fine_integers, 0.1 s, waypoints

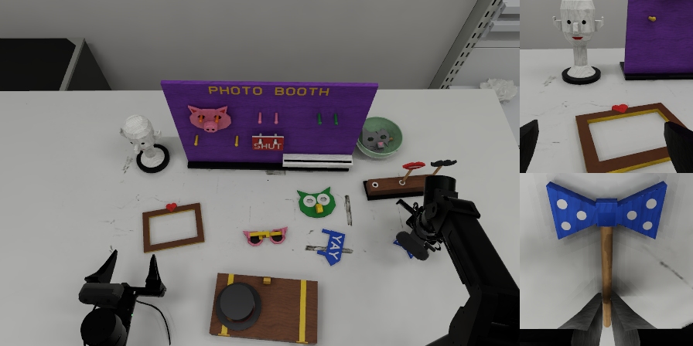R 346 -412 14, 23 -26 -94, 74 67 -1, 6. L 241 299 99, 99 -4 -11, -4 -100 2, 88. Camera 5 0 908, 49 1 -87, 1 -100 -1
34621,-41225,1392,11429,25738,-2094,590,24055,29948,9886,23161,-328,20628,8780

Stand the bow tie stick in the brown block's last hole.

34639,-41071,3341,11454,25720,-1985,0,24056,29950,9901,23158,-331,20635,8780
